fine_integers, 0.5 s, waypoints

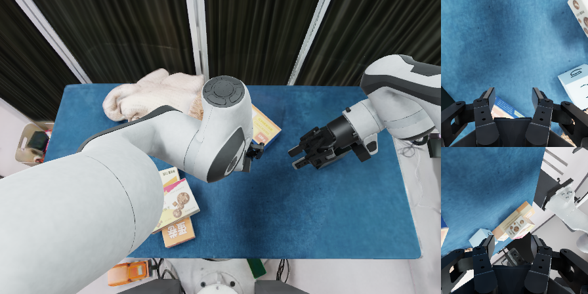R 435 -215 174, -36 79 -49, -79 3 62, 51. L 439 -60 169, 1 -13 -99, 15 98 -13, 51. Camera 188 -13 874, 37 0 -93, 1 -100 0
43531,-21542,17443,-14619,21133,14749,5096,43940,-5973,16879,2411,31064,-2094,5135

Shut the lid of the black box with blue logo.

52009,-36047,15756,-20803,17130,9855,5063,46993,-20460,15991,11461,27531,-2055,5143
